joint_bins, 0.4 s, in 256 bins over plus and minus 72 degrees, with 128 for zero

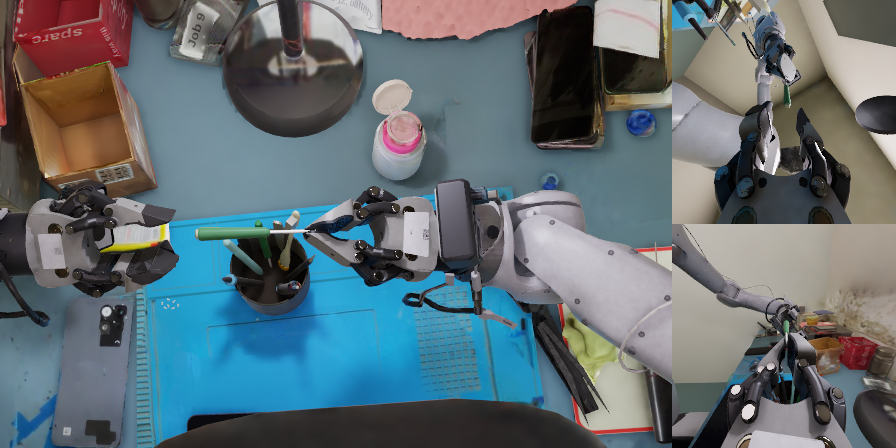R joints -42 -51 13 -80 -57 -42 -51, 361 16 254, 2 94 35, 100 -1 -4, 2. L joints 66 -41 -58 -84 -69 39 -71, 360 148 253, 0 -100 0, 83 0 56, 30. Camera 189 1 1022, 23 -1 -97, -4 -100 0

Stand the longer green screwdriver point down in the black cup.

128 128 128 128 128 128 128 1 127 128 129 126 127 129 132 63
